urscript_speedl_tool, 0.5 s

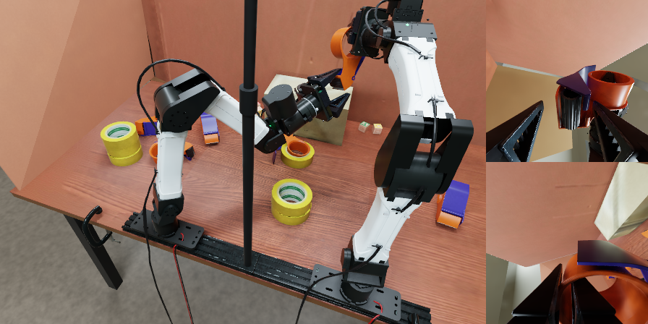R 267 264 787, -25 24 94, -11 96 -27, 12. L 252 378 722, 80 -36 49, -47 -87 13, 69. Camera 733, 0 67 74, 100 0 0

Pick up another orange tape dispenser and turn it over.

speedl(in_tool([0.000, 0.000, 0.000, 0.00, 0.00, 0.00]), a=5) # right
rq_move(255) # right
speedl(in_tool([-0.003, -0.001, -0.001, 0.00, 0.00, 0.00]), a=5) # left
rq_move(78) # left
